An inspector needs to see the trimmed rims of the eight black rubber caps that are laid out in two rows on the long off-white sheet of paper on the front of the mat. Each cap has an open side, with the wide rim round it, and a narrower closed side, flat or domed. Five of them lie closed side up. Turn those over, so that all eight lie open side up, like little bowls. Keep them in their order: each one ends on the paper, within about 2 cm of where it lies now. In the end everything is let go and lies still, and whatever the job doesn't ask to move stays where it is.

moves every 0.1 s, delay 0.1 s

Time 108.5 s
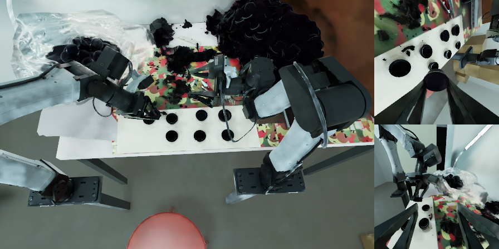C567 R502638340400499508508497600073 L474660319561578488572439466039

R504505497495501499500 L476538479505504530500
R503507497495501499500 L479533486505504530500
R502507497495501499500 L480531489505503531500
R502507497495501499500 L481527494504502532500
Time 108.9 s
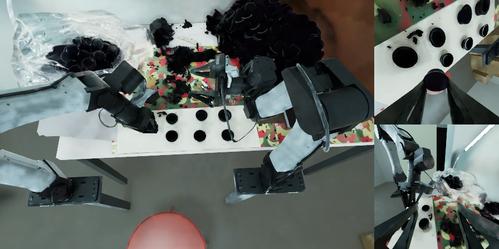C567 R502638340400499508509497600073 L472667315542590491580459457039

R502507498495501499500 L484520497506502531500
R502507498495501499500 L481517497504501530500
R502507498495501499500 L476516494502499529500
R502507498495501499500 L473515493500498527500
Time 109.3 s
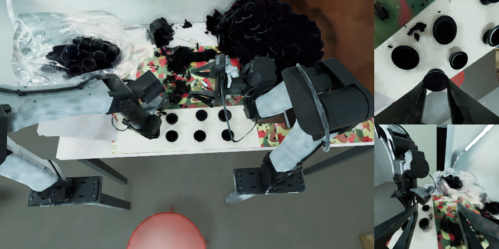C567 R502638340400499509509497600073 L472673314515599497585485449039

R502507498495501499500 L475511493499497520500
R502506498496501499500 L480510495500497515500
R502503500497501499500 L485509497500498512500
R501501501 L489510497500498510500
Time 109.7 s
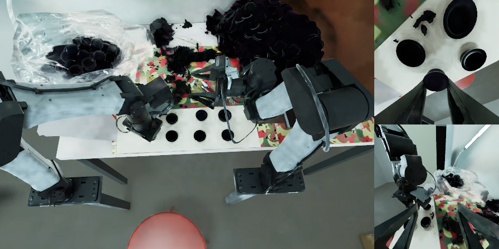C567 R502640339400501509509501600073 L468675314503600499586497449039

L492507497499498506500
L494503498499498503500
L494501498
L494502497
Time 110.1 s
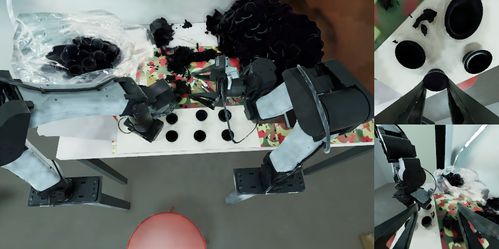C567 R502640339400501509509502600073 L469676314502600500586499448039

L494502496499499503500
L494502496499499503500
L493502496499499503500
L492502496499498503500
